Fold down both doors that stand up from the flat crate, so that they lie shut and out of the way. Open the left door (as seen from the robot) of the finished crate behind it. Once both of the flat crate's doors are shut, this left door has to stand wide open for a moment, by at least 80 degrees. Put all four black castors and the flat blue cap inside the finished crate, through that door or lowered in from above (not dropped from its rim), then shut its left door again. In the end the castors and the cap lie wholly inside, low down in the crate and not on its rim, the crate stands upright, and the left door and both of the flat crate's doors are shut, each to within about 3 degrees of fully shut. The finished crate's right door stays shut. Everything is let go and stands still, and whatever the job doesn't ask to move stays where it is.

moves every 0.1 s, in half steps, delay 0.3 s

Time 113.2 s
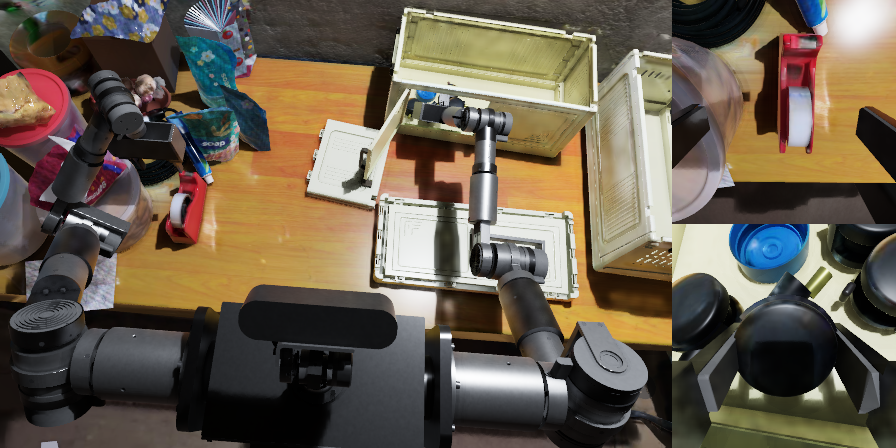C569 R568802447493580559599514492044e581752323 L399762380501600499600499492080e360740339

R500500500500500500512
hold
hold
hold
hold
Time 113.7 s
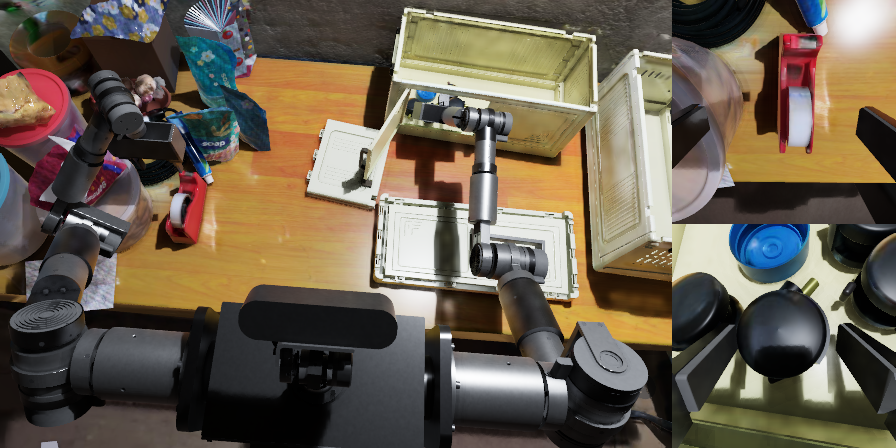C569 R568802447493580559599514492055e581752323 L399762380501600499600499492080e360740339

R502478486
R504456471
R488456486515504508500
R476464501528510515500
R470474499527510518500
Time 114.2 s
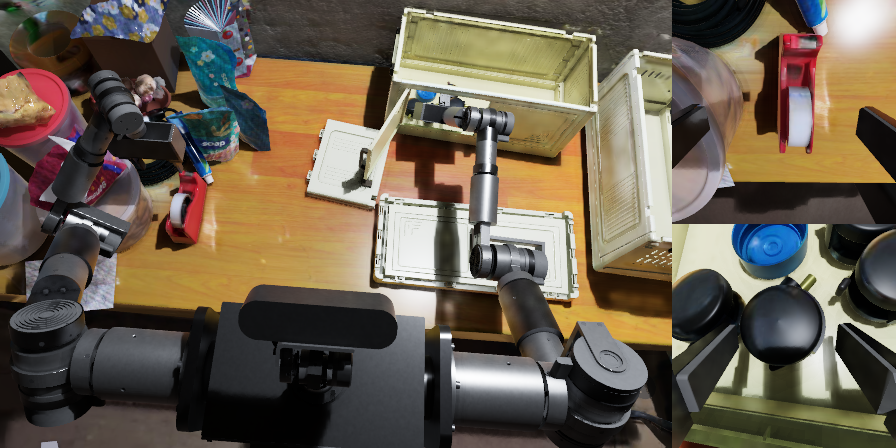C569 R569799444493581558599514492055e580754321 L399762380501600499600499492080e360740339

R470474497526508516500
R482490495515504508500
R493504495
hold
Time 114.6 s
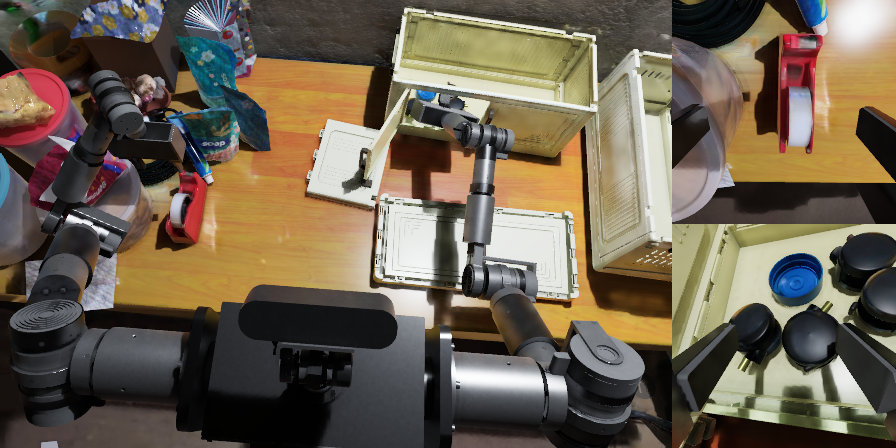C569 R564790444489568573596526490055e577761313 L399762380501600499600499492080e360740339

hold
hold
R499502494498502501500e500504496
R489504474499502503500e497514481
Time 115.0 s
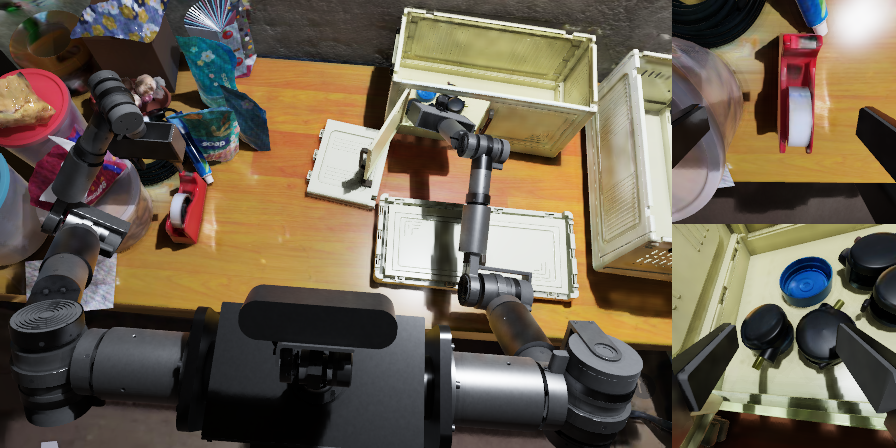C569 R562790443488565575595529490055e576764309 L399762380501600499600499492080e360740339

R479504448499502507500e495530458
R465510421498504510500e495540440
R450508400496504511500e493546423
R439506381495504513500e492546412
R430498367496502515500e492544402
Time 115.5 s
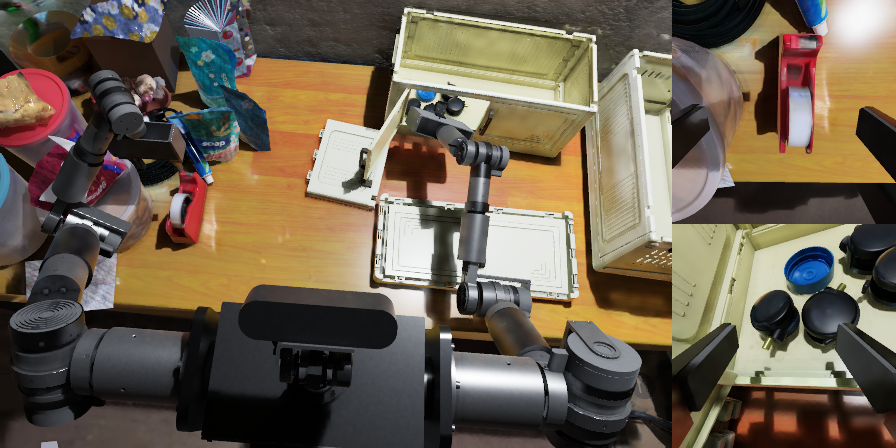C569 R559789436487564576594532488055e575768303 L399762380501600499600499492080e360740339

R425494357496500515500e491540395
R426490356495500518500e492532397
R429484361495498518500e491524406
R441484380495498516500e494516420
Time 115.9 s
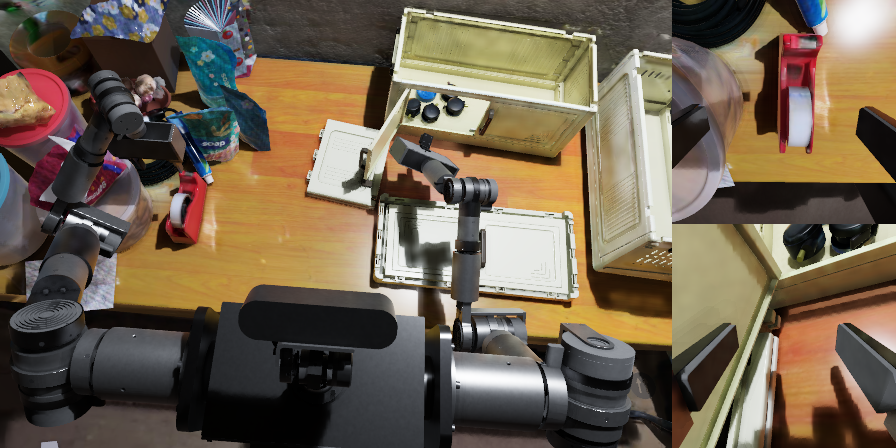C569 R546789411483565574589542484055e574777285 L399762380501600499600499492080e360740339

R455486409495498512500e495510440
R474490444498500505500e497506462
R489496478e498502483
R497502495
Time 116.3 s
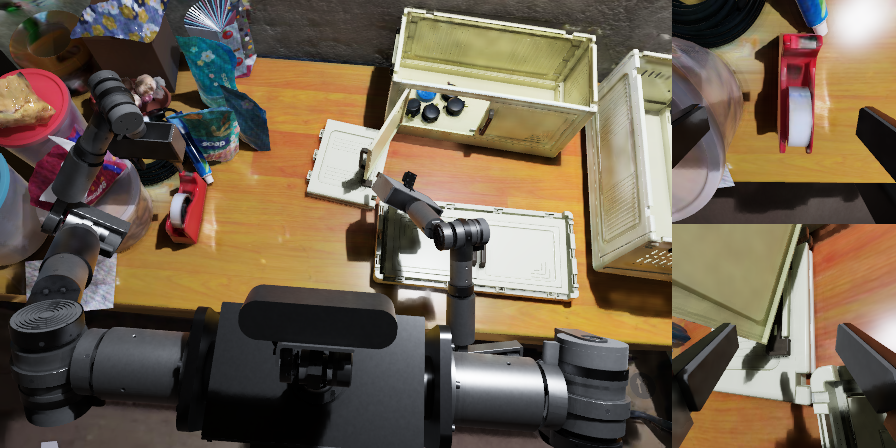C569 R532785384474565572583553483055e572782268 L399762380501600499600499492080e360740339

hold
hold
hold
R491502504498498501500e498498510
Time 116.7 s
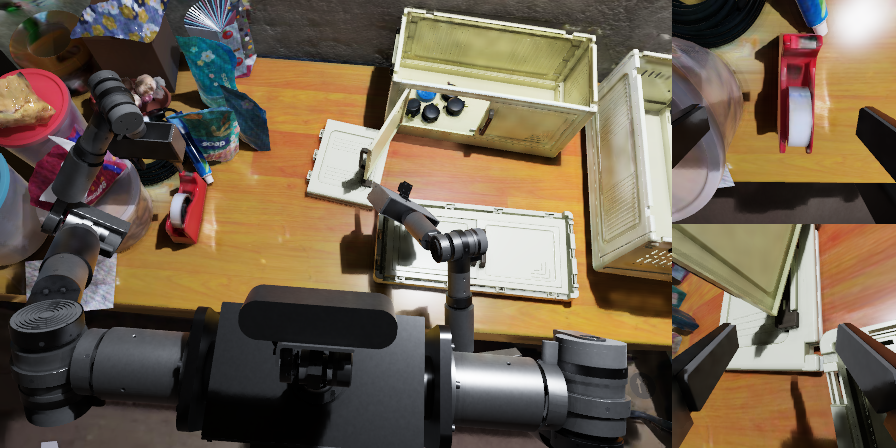C569 R530784379473565571582554483055e571782264 L399762380501600499600499492080e360740339

R465510515495498498500e489494532
R434520528490498494500e476486559
R408520539489496487500e466476584
R398518546490496480500e461464602
R400510551494496470500e455452612
R419498558501500462500e453440612
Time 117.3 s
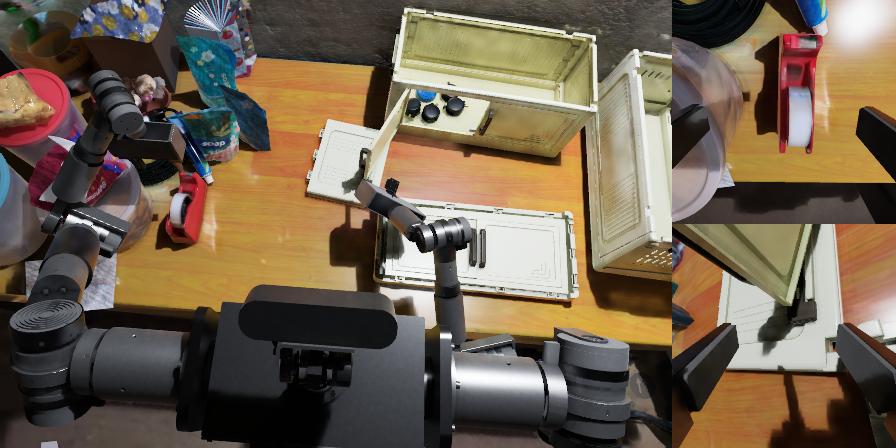C569 R523788381474568568583552481055e569781269 L399762380501600499600499492080e360740339

R443480566510506457500e455432607
R472464570518512455500e457426597
R494448570522514458500e461428584
R508438565523512462500e466432566
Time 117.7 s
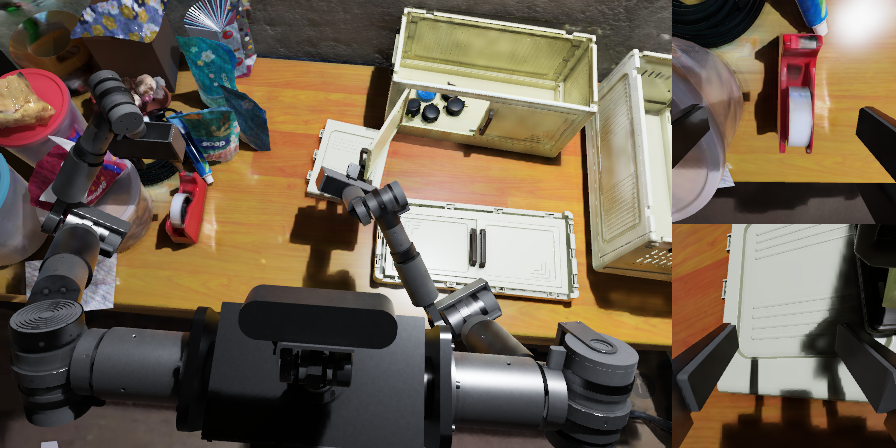C569 R503792393494576565593528477055e560770294 L399762380501600499600499492080e360740339

R512440552521512470500e474448546
R509458531513508482500e485466528
R500480513506502495500e496488511
R499496503
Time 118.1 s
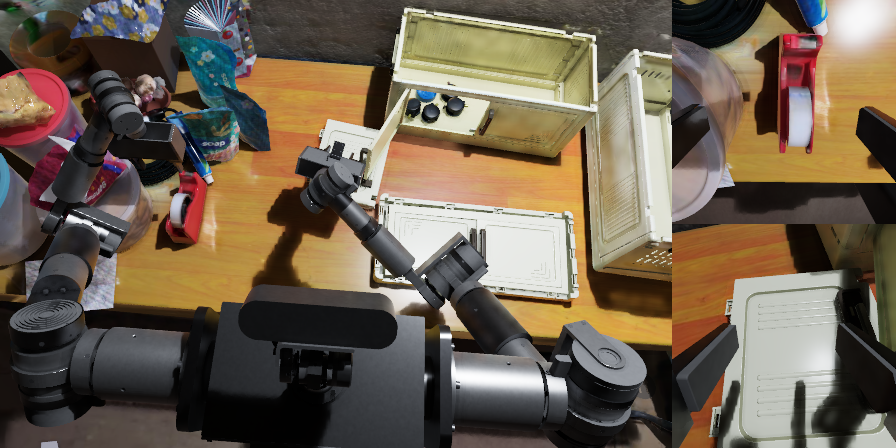C569 R504783406522563574595503469055e552757309 L399762380501600499600499492080e360740339

hold
hold
hold
R511498495
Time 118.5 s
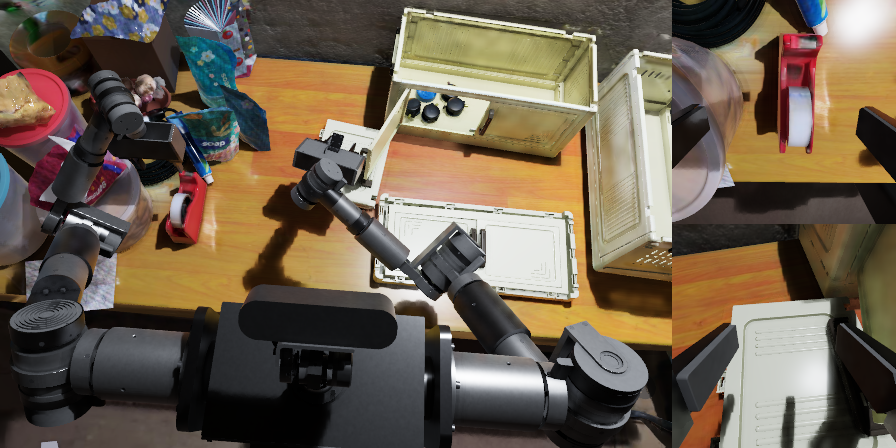C569 R505779409527559576594500466055e551754312 L399762380501600499600499492080e360740339

R521500488502498499500
R524502486
R526504485
R527502487e535512507
R521502488e534508510
R524500490501498497500
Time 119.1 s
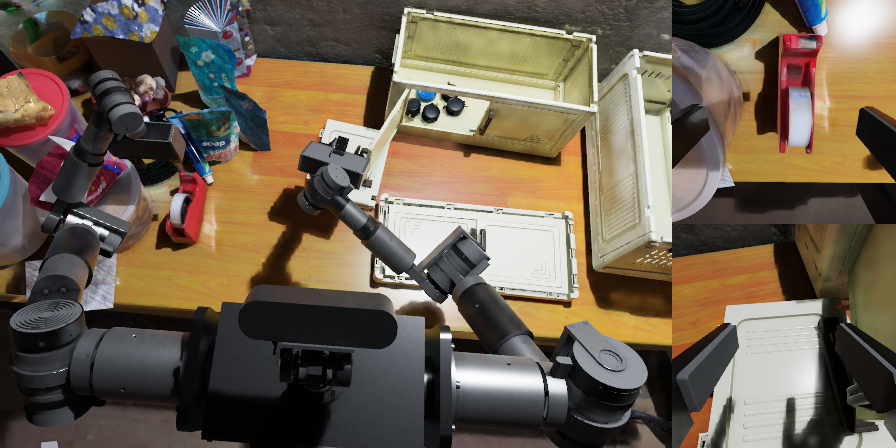C569 R508779407527558577594500467055e555757311 L399762380501600499600499492080e360740339

R523498488
R525500488
R526502485502498499500
R526502485e538512504
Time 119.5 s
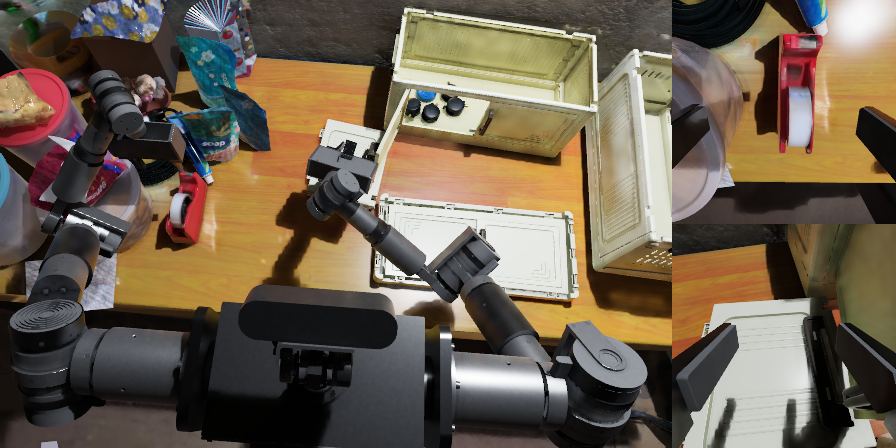C569 R513778404526558577595500468055e561759312 L399762380501600499600499492080e360740339

R523504488e533506508
R524498495
R528500493503498501500
R530502492
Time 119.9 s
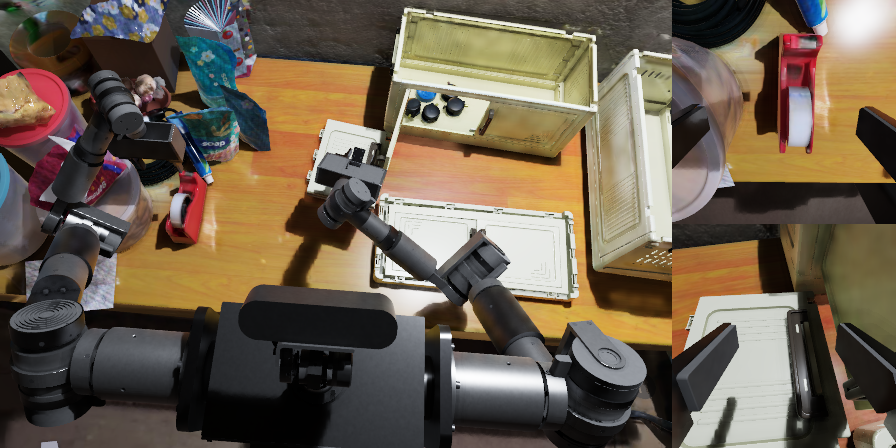C569 R518780400526558577595499469055e567762311 L399762380501600499600499492080e360740339

R532502493
R528500493
R528502493502498499500e535504503
R530502492e538504504
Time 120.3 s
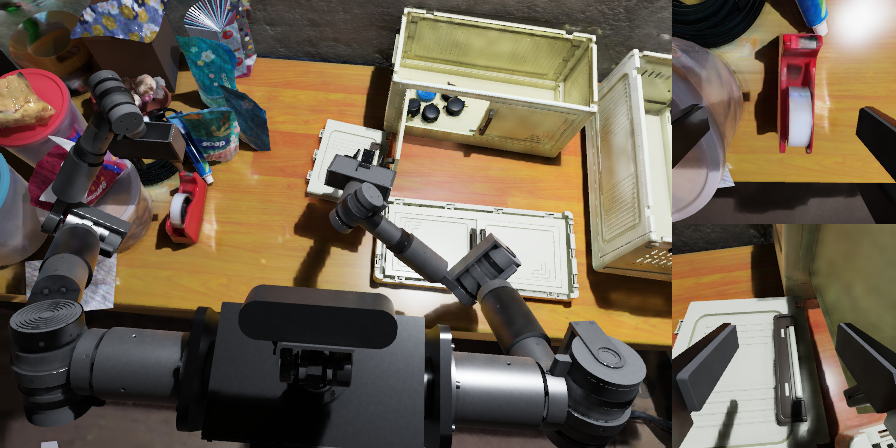C569 R522779399525556579595501470055e572764311 L399762380501600499600499492080e360740339

R532500493
R521500497
R520500499502498499500
R525500501
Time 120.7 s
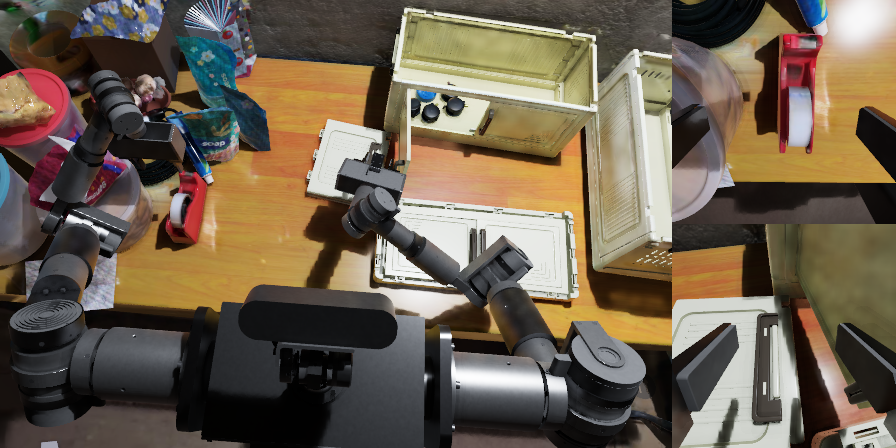C569 R528779397524556579596500471055e579765311 L399762380501600499600499492080e360740339

R531502500
R531502500
R521502501
R521500501502498499500
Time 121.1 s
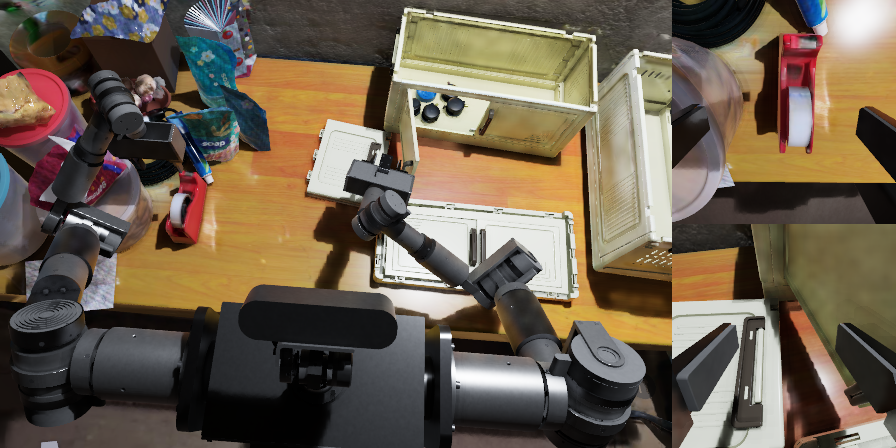C569 R533779397524555580596500471055e584766310 L399762380501600499600499492080e360740339

R525500501
R531500500
R531500500
R520502499502498499500
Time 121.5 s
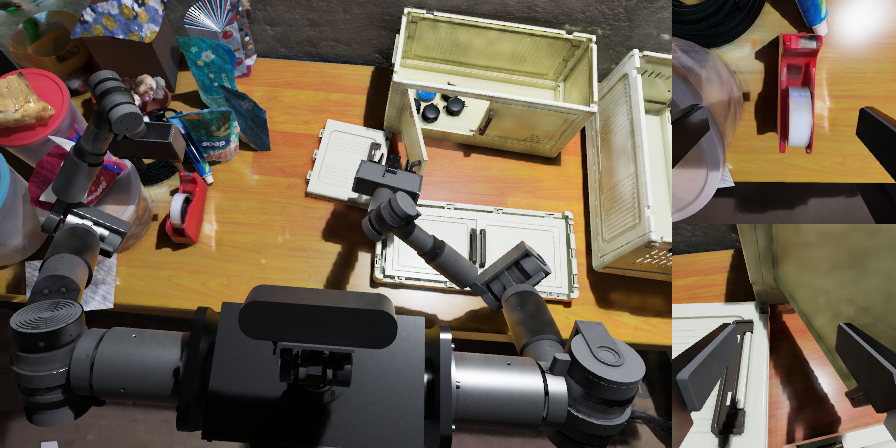C569 R538779397523555581596500472055e589767310 L399762380501600499600499492080e360740339

R518502505
R526502507
R530500507
R529500510502498499500
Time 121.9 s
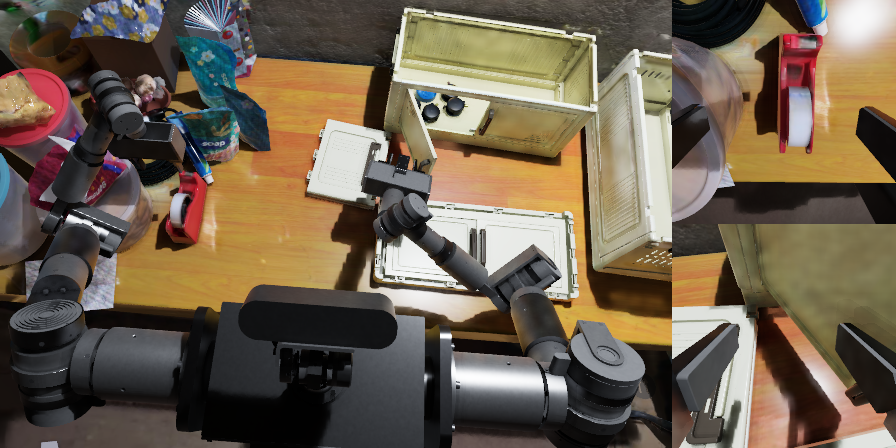C569 R543779397522554581596500473055e594768308 L399762380501600499600499492080e360740339

R520500508
R522500505
R526500507
R529500510
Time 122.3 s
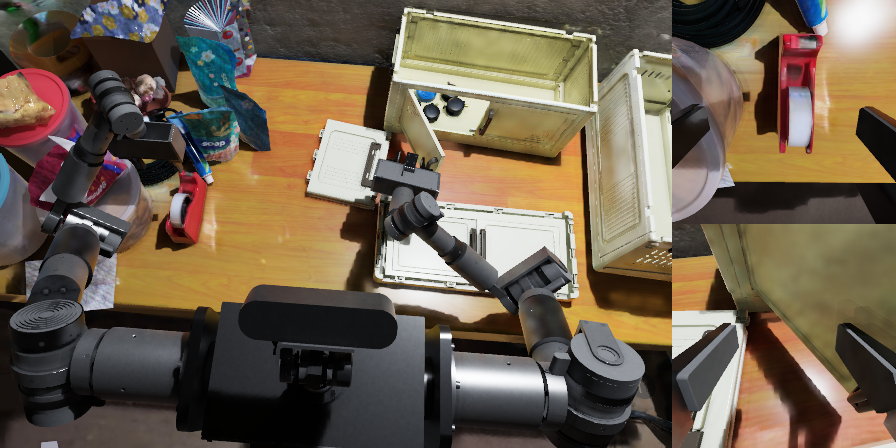C569 R548779399522553582597500474055e599768308 L399762380501600499600499492080e360740339

R530500507502498499500
R521500505
R522502509
R522500514
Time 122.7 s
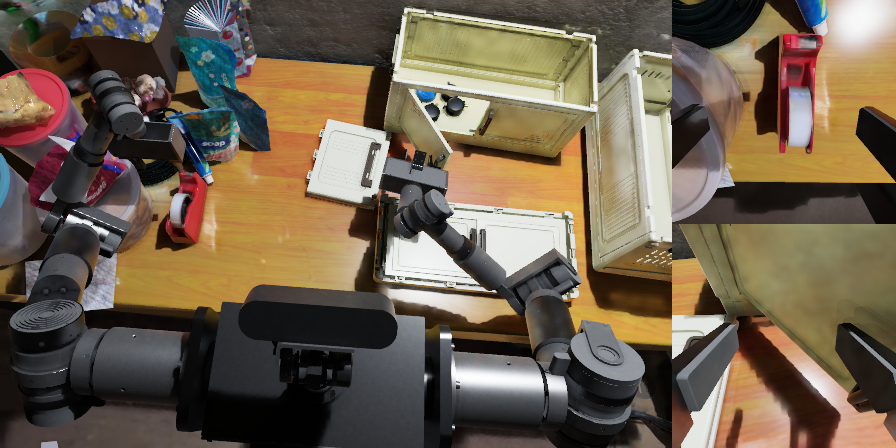C569 R553779400521553582597500475055e604768307 L399762380501600499600499492080e360740339

R526500516502500499500
R526500516
R528500515501498497500
R526500516
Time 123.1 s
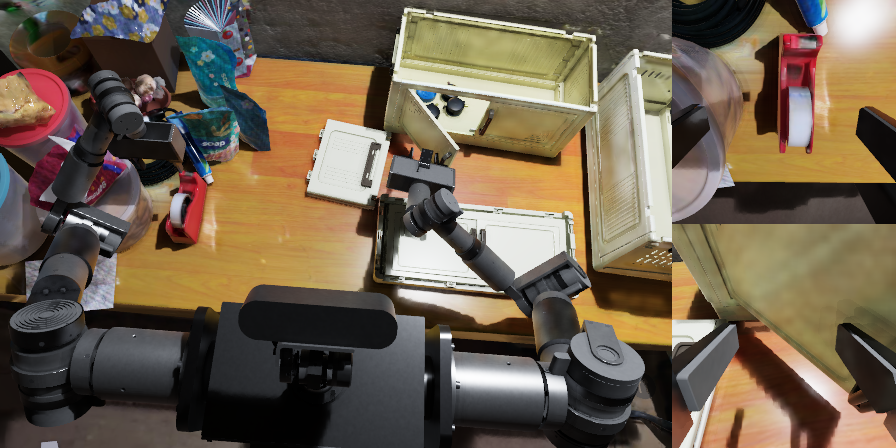C569 R556779402520553583597500476055e607767306 L399762380501600499600499492080e360740339

R528500515
R521500512502500499500
R519500515
R520502519500498500500
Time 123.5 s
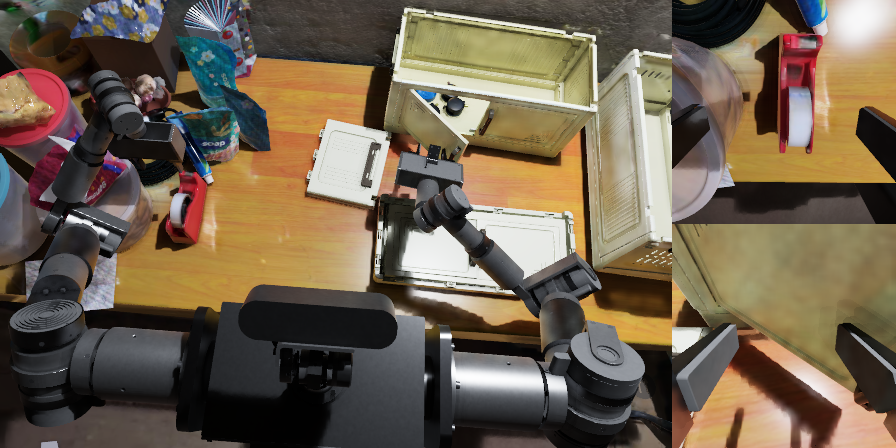C569 R561779405519552583597500477055e612766306 L399762380501600499600499492080e360740339

R522500522
R524500522502498499500
R521498521
R522500522
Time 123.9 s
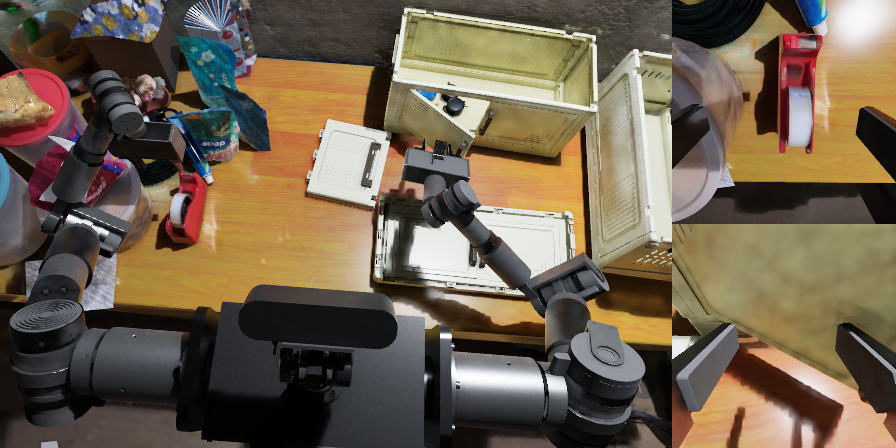C569 R565779409518551584598500479055e616766306 L399762380501600499600499492080e360740339

R520500522502498499500
R518500522
R519500524
R515498526502500499500
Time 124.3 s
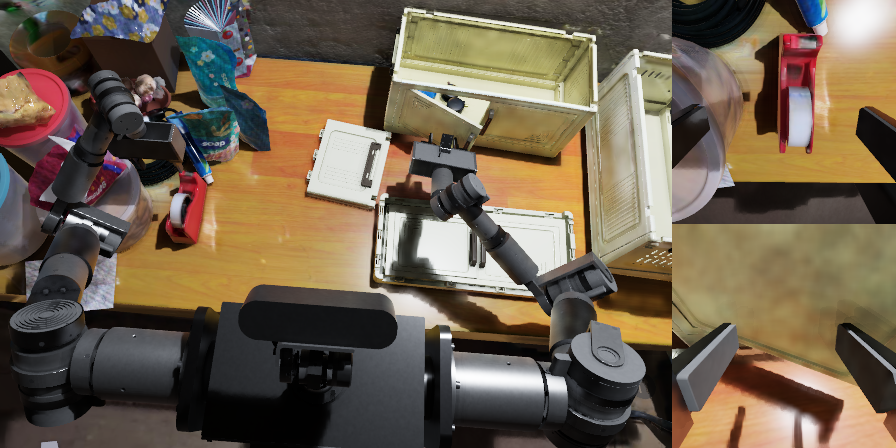C569 R569779414517550585598500480055e619764306 L399762380501600499600499492080e360740339

R512498525502498499500
R512500525
R515500526502498499500
R514500524
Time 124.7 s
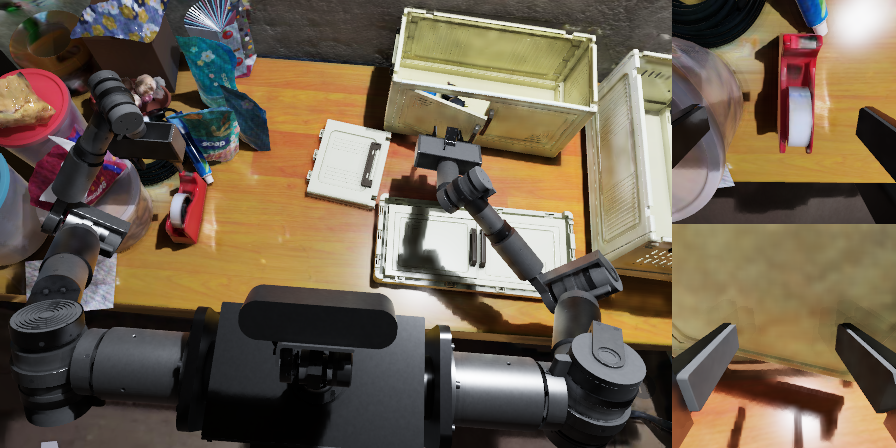C569 R572779418517549585598500481055e621763307 L399762380501600499600499492080e360740339

R514500524
R511500526502500499500
R509498527503498501500
R505500515
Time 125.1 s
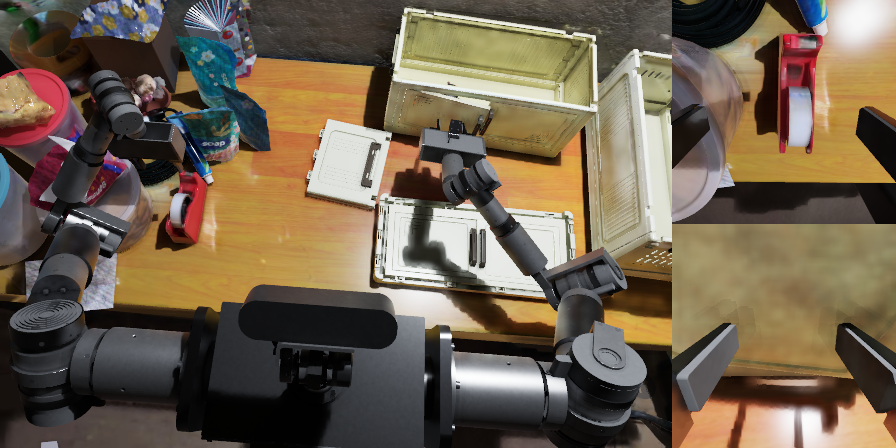C569 R575779424515548586598500482055e622761308 L399762380501600499600499492080e360740339

R504500504
R496470469
R490438434
R486426427e504506489
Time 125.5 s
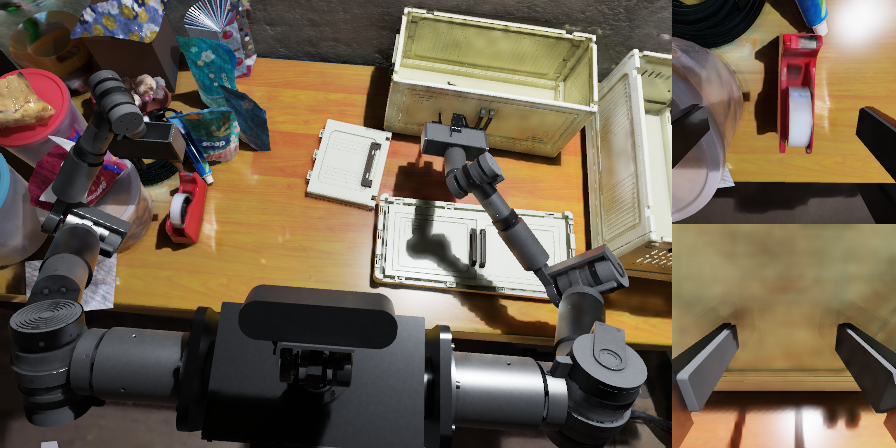C569 R576779428514547587599501483055e623760309 L399762380501600499600499492080e360740339

R487426428e497506495
R490460458
R496488491
hold
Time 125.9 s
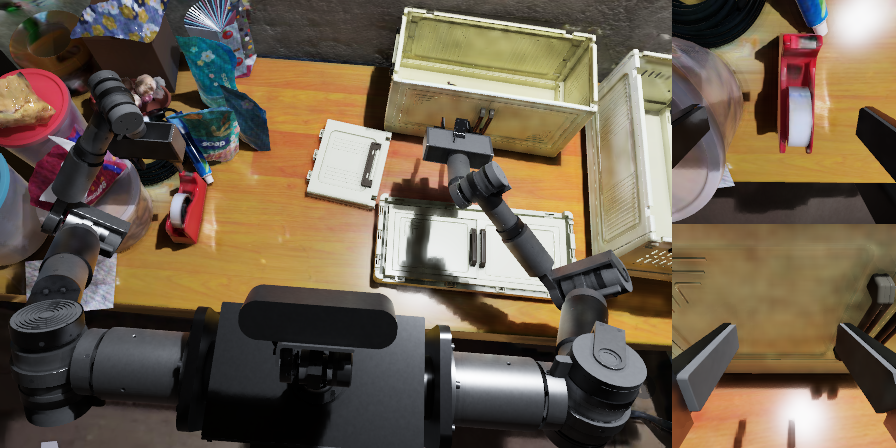C569 R574767416515547587599500483055e624760308 L399762380501600499600499492080e360740339

hold
hold
hold
hold
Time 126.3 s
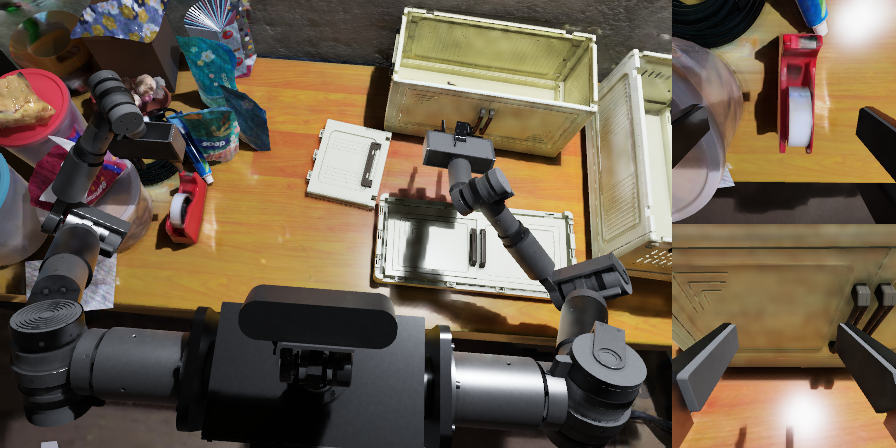C569 R573763413514547587599501484055e624760308 L399762380501600499600499492080e360740339

hold
hold
hold
hold
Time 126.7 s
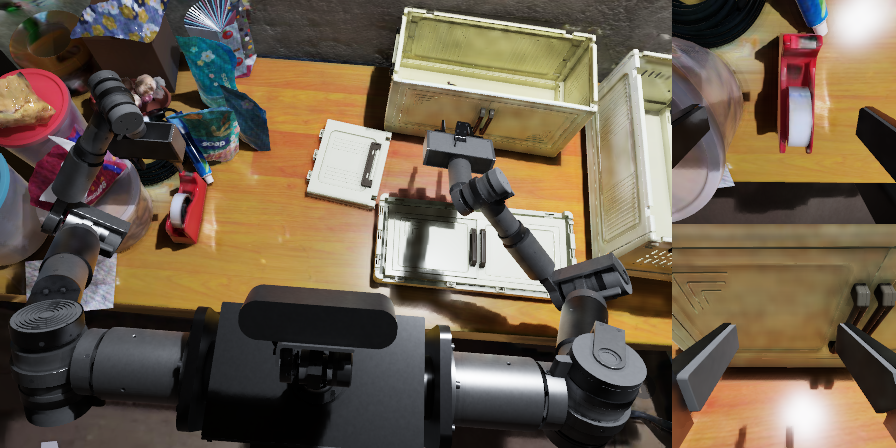C569 R573763413514547587599501484055e624760308 L399762380501600499600499492080e360740339

hold
hold
hold
hold
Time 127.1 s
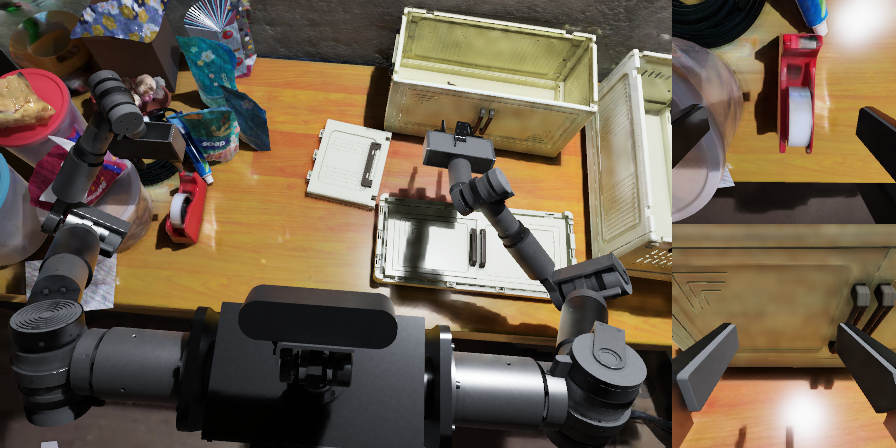C569 R573763413514547587599501484055e624760308 L399762380501600499600499492080e360740339

done
